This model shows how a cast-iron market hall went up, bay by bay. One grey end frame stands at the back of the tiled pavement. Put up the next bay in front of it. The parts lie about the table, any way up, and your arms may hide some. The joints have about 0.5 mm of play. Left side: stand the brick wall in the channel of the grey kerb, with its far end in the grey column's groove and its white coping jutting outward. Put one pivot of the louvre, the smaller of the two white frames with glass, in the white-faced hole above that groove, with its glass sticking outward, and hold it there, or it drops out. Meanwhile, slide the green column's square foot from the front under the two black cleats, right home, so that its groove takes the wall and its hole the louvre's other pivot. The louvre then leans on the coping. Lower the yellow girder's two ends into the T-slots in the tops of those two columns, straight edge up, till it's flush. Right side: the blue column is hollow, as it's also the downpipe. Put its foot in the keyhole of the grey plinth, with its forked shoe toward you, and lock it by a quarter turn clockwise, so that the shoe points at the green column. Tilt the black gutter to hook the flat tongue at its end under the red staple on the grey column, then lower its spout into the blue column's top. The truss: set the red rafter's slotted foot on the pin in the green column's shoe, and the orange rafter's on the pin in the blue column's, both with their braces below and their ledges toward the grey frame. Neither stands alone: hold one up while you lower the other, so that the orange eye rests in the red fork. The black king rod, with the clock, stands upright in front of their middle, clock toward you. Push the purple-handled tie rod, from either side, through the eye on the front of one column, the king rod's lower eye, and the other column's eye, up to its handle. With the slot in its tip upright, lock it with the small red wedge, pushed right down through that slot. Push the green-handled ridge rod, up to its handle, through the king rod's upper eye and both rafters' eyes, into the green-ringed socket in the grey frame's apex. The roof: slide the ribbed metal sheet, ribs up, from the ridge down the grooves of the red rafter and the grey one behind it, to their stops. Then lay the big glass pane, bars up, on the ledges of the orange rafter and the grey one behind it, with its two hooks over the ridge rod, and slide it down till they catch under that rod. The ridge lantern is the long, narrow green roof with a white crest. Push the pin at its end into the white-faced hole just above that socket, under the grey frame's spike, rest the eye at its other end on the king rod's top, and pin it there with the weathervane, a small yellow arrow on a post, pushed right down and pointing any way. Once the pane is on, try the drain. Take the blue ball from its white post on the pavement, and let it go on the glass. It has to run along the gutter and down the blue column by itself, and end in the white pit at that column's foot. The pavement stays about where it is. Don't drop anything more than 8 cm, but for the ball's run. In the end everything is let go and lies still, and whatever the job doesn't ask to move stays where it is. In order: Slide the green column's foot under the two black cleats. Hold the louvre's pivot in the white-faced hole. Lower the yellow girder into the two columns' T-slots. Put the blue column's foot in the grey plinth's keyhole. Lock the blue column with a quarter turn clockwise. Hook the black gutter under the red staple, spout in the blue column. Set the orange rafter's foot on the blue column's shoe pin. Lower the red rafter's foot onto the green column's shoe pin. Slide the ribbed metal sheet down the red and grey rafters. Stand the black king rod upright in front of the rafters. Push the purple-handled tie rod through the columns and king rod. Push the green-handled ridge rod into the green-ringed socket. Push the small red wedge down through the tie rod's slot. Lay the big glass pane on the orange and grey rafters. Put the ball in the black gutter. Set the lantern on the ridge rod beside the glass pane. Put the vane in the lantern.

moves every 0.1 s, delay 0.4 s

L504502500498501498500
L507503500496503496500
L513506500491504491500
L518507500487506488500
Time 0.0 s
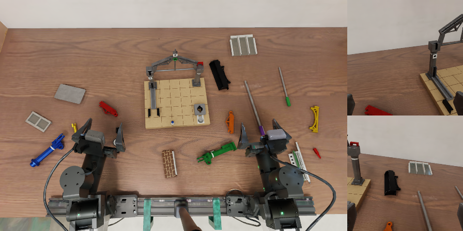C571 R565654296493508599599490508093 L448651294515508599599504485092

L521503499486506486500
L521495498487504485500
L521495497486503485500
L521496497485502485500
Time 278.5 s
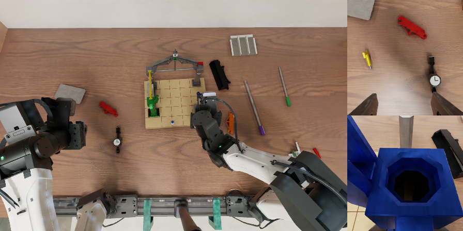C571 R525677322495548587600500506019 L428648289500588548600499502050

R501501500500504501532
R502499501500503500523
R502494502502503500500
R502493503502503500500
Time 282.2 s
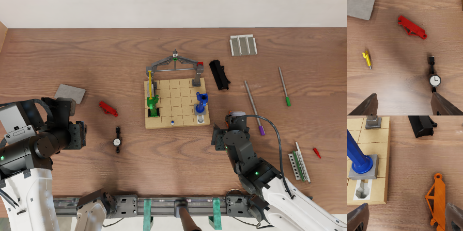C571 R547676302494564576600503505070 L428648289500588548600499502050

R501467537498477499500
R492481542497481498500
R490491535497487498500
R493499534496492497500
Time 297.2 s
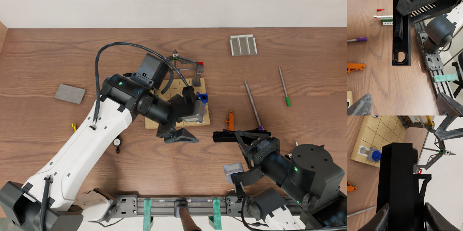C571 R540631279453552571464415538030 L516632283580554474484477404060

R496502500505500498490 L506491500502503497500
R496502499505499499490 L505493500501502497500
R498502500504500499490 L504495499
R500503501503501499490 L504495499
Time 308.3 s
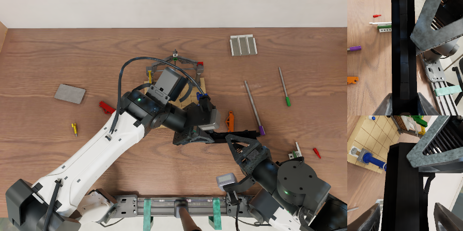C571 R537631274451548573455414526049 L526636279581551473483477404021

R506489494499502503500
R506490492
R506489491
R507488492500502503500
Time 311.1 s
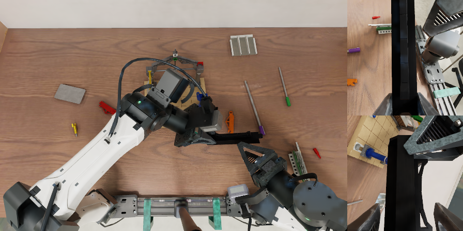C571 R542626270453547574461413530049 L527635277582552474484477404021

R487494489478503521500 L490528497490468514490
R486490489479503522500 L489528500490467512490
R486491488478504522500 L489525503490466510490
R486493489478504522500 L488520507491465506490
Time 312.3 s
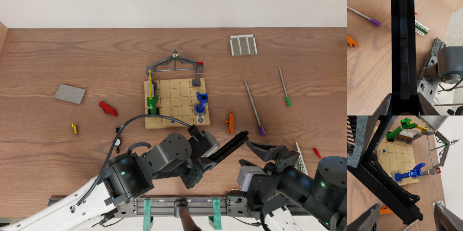C571 R541622267444556561517436575046 L527640266582555516546454424021

R488481494481505525500 L495527550491470494490
R488479494481504525500 L492526548491471493490
R489478495481504526500 L490524547491471491490
R489477496482504526500 L485516542492472490490
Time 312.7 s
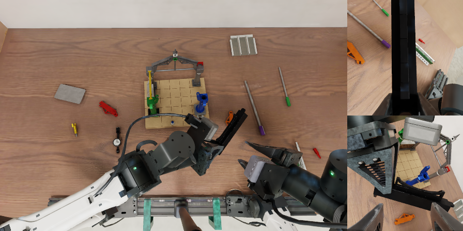C571 R540619267439554558536454581043 L532641278584544532554442439021

R489475496483504526500 L481508538493473489490
R490474496484503527500 L478498534495474487490
R491473497484504527500 L477492532496474486490
R492472499484503528500 L474490529495475485490
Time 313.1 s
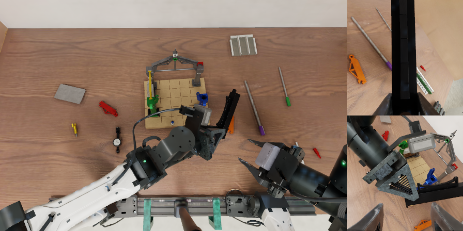C571 R539614267433549556552476582043 L533642288582534547555429455021

R493471500484503528500 L472485527496475484490
R495477509484503527500 L469481525496476482490
R496483517483504526500 L468480524496477481490
R497492525481505525500 L467482522496478480490
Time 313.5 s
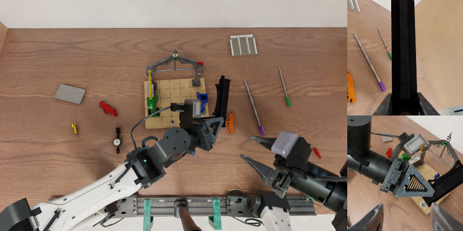C571 R538608268428541556562499579043 L531636294578520559547418466021

R498504528475506526500 L466484521496478480490
R498512529470506527500 L465486520495479480490
R497514530469506526500 L464487518494480480490
R497515529470506526500 L463488517494481479490
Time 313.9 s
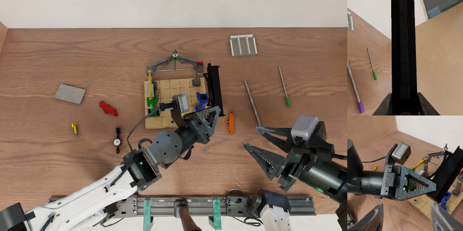C571 R539601274425529560565516574043 L526625298572503570530408473021

R497516528471506525500 L463488516495482478490
R496517525471506525500 L471493515494488481490
R495516523471506525500 L480499514493494485490
R495517522471505525500 L492504511492504489490
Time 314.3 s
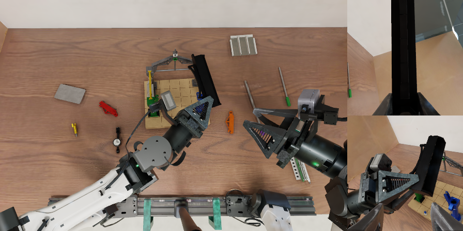C571 R539602284423522559562542566043 L519616299562488577510403477021

R495517522471505525500 L502506508493512492490
R494519521471504525500 L510506503493518494490
R493519519472503524500 L514506500493521495490
R493519517472502524500 L514506499494519496490
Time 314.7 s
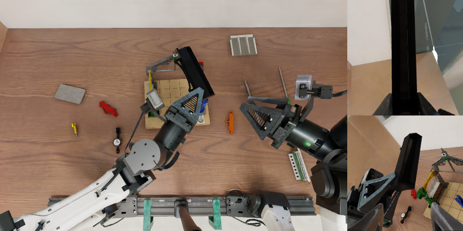C571 R538604292422515560554565554043 L514610302556479580491402481021

R493518515473502524500 L512507500494515497490
R494516511477501518500 L508506503496509499490
R494516509478500517500 L503504506497503499490
R494513508481500516500 L500502508
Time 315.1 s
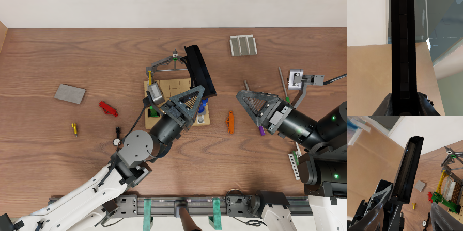C571 R536606298420508560538583540043 L517610301570479569481402490021

R494514507482500516500 L498502510499497500490
R494515507480499517500 L497502512499496500490
R493515507480499518500 L497502512499495500490
R493515506481499515500 L497502513499495500490
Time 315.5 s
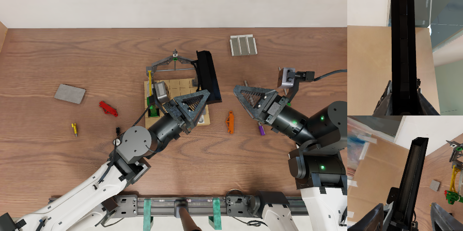C571 R535608301420503560523593527043 L519611299577480561478403495021

R494515505482499513500 L496502513499494501490
R495512505485499512500 L496502513500494501490
R496511504488499509500 L496502513500494500490
R497511503489499506500 L496502513500494501490
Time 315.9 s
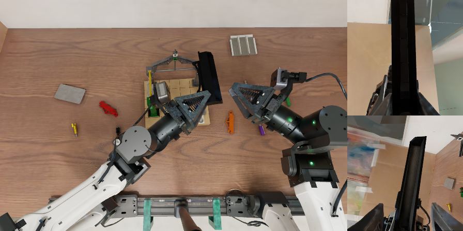C571 R533609303419498559508598515043 L520611299577480560478403496021

R498510502492499503500 L496503513499494501490
R498508502494499502500 L496504513499494501490
R498509502495499501500 L496503513499494501490
R497509502495499501500 L496504513499494501490
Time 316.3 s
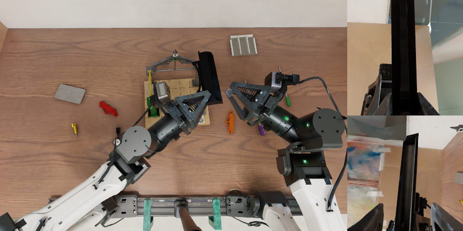C571 R533610303419495559500600507043 L520611299577479560478403495021

R498508502495499501500 L496503513499494501490
R498509502495499501500 L496503513499494501490
R498508502496499501500 L496504513499494501490
R497508502496499500500 L496503513499494501490
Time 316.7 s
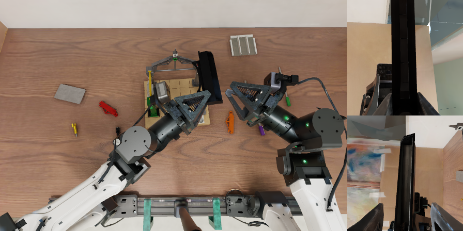C571 R533610303419495559498600506043 L520611299577479560478403495021

R497509502496499500500 L496504513499494501490
R498509502496499500500 L496504513499494501490
R498509502496499500500 L496503513499494501490
R498509502496499500500 L496504513499494501490
R497509502496499500500 L496503513499494501490
R497509502496499500500 L496504513499494501490
R498508501496499500500 L496503513499494501490
R498507501496499500500 L496504513499494501490
R498507501496499500500 L496504513499494501490
R498506500497499500500 L496503513499494501490
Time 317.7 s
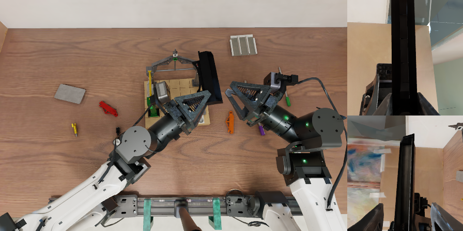C571 R532611304419496559498600505043 L520611299577479560478403495021

R498506500 L496503513499494501490
R498505500 L496504513499494501490
R498505500 L496504513499494501490
R498506500 L496503513499494501490
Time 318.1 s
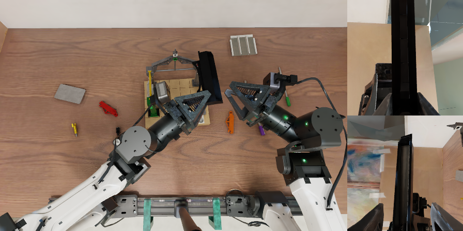C571 R532611304419496559498600505043 L520611299577479560478403495021

R498506500 L496504513499494501490
R498506500 L497503513499494501490
R498506500 L496504513499494501490
R498506500 L496503513499494501490
R498505500 L496504513499494501490
R498504500 L496504513499494501490
R499502500 L496503513499494501490
R499502500 L496504513499494501490
R499502500 L496504513499494501490
L496503513499494501490
L496503513499494501490
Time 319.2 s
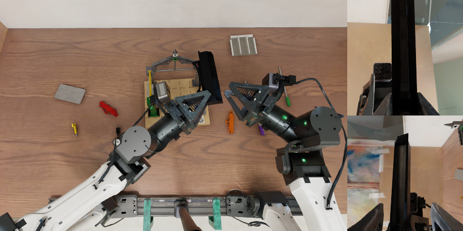C571 R532612304419497558498600503043 L520611299577479560478403495021

L496504513499494501490
L496503513499494501490
L497504513499494501490
L496503513499494501490
L496504513499494501490
L496503513499494501490
L496504513499494501490
L496503513499494501490
L496504513499494501490
L496503513499494501490
L496504513499494501490
L496503513499494501490
L496503513499494501490
L496503513499494501490
L496503513499494501490
L496503513499494501490
L497503512499494501490
L497501509500496500490
L497498506501497500490
L497497505501497500490
L498497504
L498497504
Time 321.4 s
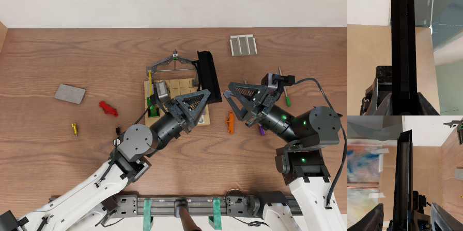C571 R532612304419497558498600502043 L520612301577481562479402496021

L498497503
L498497503
L498497504
L498497503
L498497503
L498497503
L498497503
L498497503
L499497503
L499497502
hold
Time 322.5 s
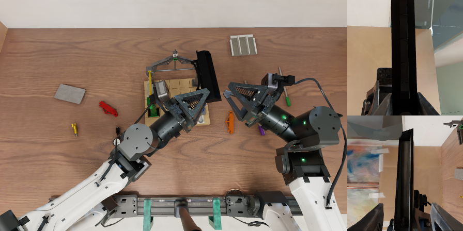C571 R532612304419497558498600502043 L519613301576481562479402496021

hold
hold
R497500503
R495500505499500501500
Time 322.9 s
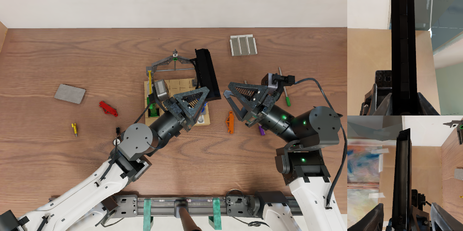C571 R532612304419497558498600502043 L519612302575481563479402495021

R491500510
R490497513
R492494513501503501500
R494489512503503501500
R495485511504504501500
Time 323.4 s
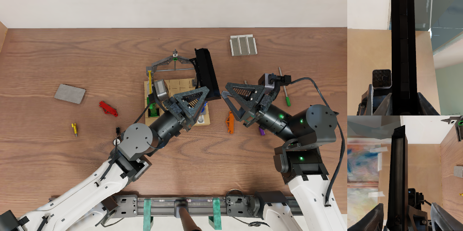C571 R530614304417499556498600499043 L519612302575480563479402495021

R495483510505503501500
R495482510505503501500 L501499498
R497482508505502501500 L501499498
R497482508505502501500 L501499498
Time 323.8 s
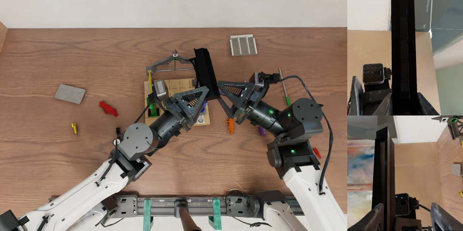C571 R526618308417501556498600495043 L519612302574481565479402495021

R496481508506502501500 L502499498
R497481508506502501500 L502499498
R499481506505502501500 L502499497
R501481505505502501500 L502498497
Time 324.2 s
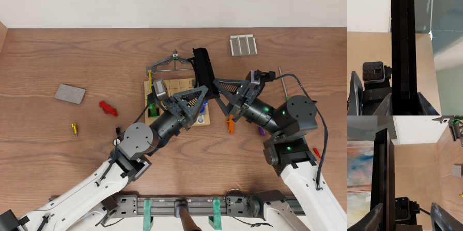C571 R524618309418501557498600495043 L518612303574481565479402495021

R501481504506502501500 L502498497
R501481504506502501500 L502498497
R501481504505502501500 L502498497
R501481504505502501500 L502498497
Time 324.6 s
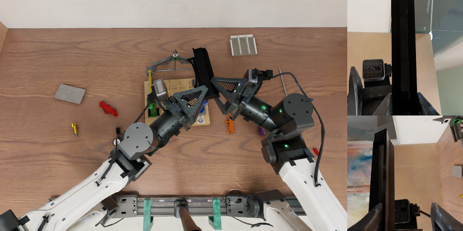C571 R523618310418501557498600495043 L518612303574481565479402495021

R501481504505502501500 L502498497
R501481504505502501500 L501498497
R501481504505502501500 L501499498
R501481503505502501500 L501499498
R501481503505502501500 L501499498
R502482503505502501500 L501499498
R502482503505502501500
R502482503505502501500
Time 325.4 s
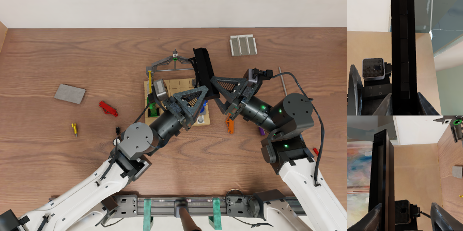C571 R523618310418501557498600495043 L519612302574481565479402495021

R502482503505502501500
R502482503505502501500
R502482503505502501500
R501484503505501501500
R501488502504501500500
R501493501
R500496501
R500497500
R500497500
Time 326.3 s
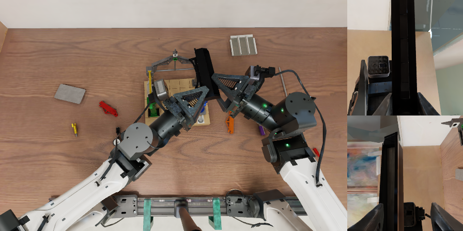C571 R523614311418499558497600498043 L519612302575481564479402495021

R500497500
R500497500
R500497500
R500497500
R500497500
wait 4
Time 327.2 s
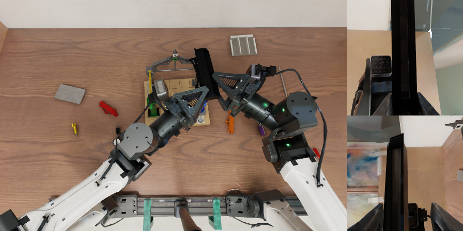C571 R523613311419498558497600499043 L519612302575481564479402495021

R500500500500500500460
R500500500500500500460
R500500500500500500483
hold
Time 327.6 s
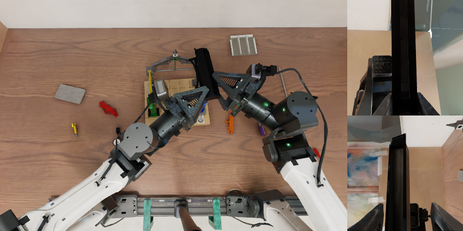C571 R523613311419498558497600499043 L519612302575481564479402495021

hold
hold
hold
hold
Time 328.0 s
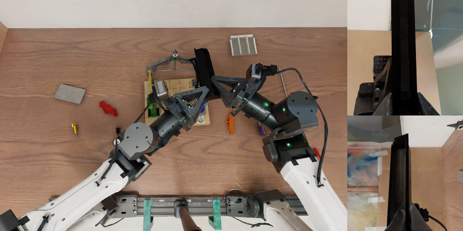C571 R523613311419498558498600500003 L519612302575481564479402495021

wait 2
L500500500500500500520
L500500500500500500520
L500500500500500500517
L501506502
L501507502
L502507502
L502507502
L502507502
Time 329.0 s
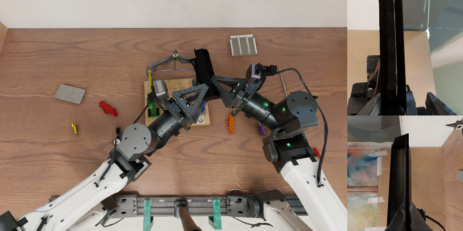C571 R523613311419498558498600500003 L518610302574478563477403493040

L502507502
L502507502
L502507502
L502507502
L502506502
L502506502
L502506502
L502507501
L502507502
L501507502
L501507502
L497508498
L493509494
L487511489
L484513486
R501502500 L484514487
R501503501 L487514490
R502503501 L489516492498500502500
R502503502 L493519496497500503500
R502503502 L494523497496500504500
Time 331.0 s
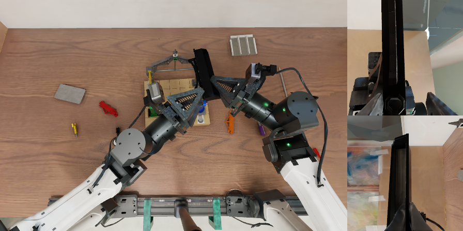C571 R523613311418498557497600500003 L515609298574478563477403493040

R502503501 L494525497495500504500
R502503501 L493524496496500504500
R502503501 L493523496496500504500
R502503501 L495523498496501504500
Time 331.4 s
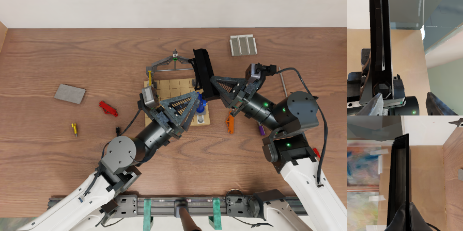C571 R523613311418498557497600500003 L512608295574475563475404491040

R502503501 L497523500496500504500
R501502501 L499523501496501504500
R501503501 L500523501496501504500
R501502500 L500522501496501504500
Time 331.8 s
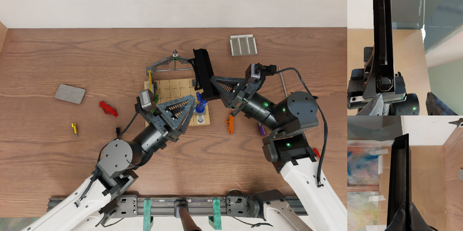C571 R523613311418498557497600500003 L510608294574475563475403491040

L500522501496501504500
L500522501496501504500
L500522501496501504500
L500522501496501504500
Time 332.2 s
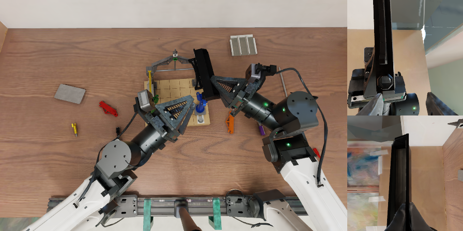C571 R523613311418498558497600499003 L510609294574476563475403491040

L500522501496501504500
L500517500496501503500
L500510500
L500505500
L500502500
L500502500
L499502500
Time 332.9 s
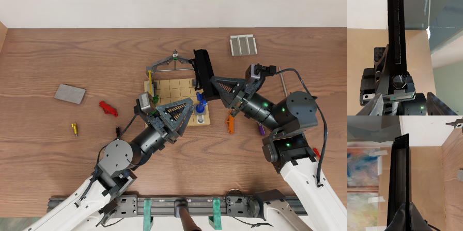C571 R523613311419498558497600499003 L510613294575480563479402494040

L500502500
L500502500
L500502500
L499502500
L499502500
L500502500
L500502500
R501501502500500497498 L496510503499499502540
R502503504500500494498 L494519507498498504540
R501501505501500489498 L490530511496496508531
R501495506504499486498 L488536513496496510513
R501486508508498485498 L488538513496496511506
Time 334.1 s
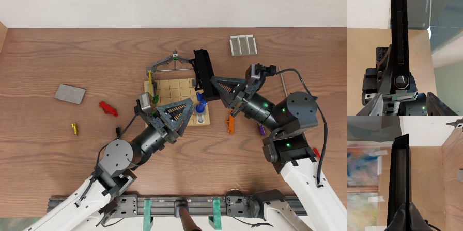C571 R523614311419500558498600498003 L510614294575481563479402495061

R501484510510498485498 L488540514496496512500
R500487510510498484498 L488542514495496513500
R500489510509498484498 L488542515495496513500
R500489510509498484498 L487542514496496513500
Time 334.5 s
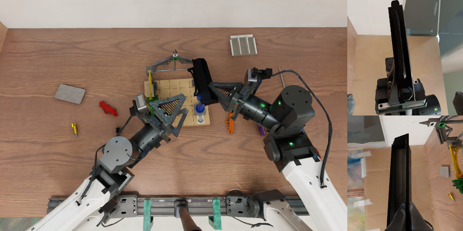C571 R523620311419515557512599490003 L505624298572490568487401499092

R500489511509497483498 L487542514496496514500
R500489511508497484498 L487541513496497513500
R500491512508497481498 L489535512497497512500
R499492512508497479498 L490531510497498510500
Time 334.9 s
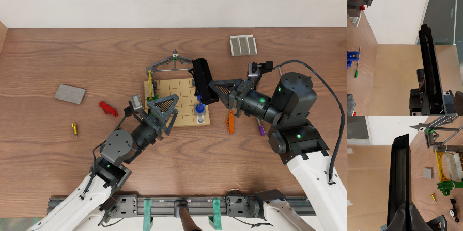C571 R524622313422529556528595491003 L500636303569503572499400505092

R498495514509496477498 L495519505499499507500
R498497515509496476498 L498510502500500504500
R499504515508496476498 L500504500
R500509515507496476498 L500504501
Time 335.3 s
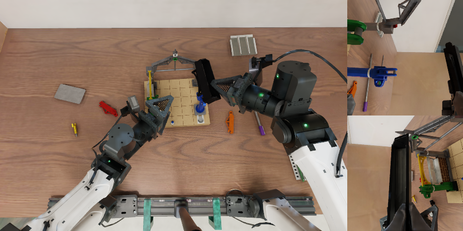C571 R526624314429544554547588490003 L496648307564515575511401511092

R500512516506497475498 L500504501
R500514516506497475498 L500504501
R501513517506497475498 L500504501
R502514516505498475498 L499503501
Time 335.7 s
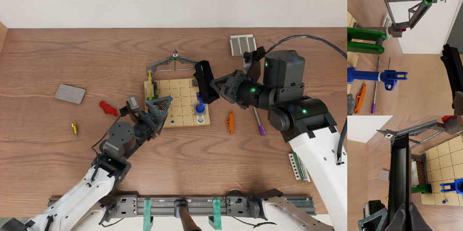C571 R526629316440561552568573494003 L495650308564517575513401511092

R502515517505498475498 L499503500
R502515517504498475498 L499503500
R502506515504499483498 L500503500
R501504515505500485498 L500502500
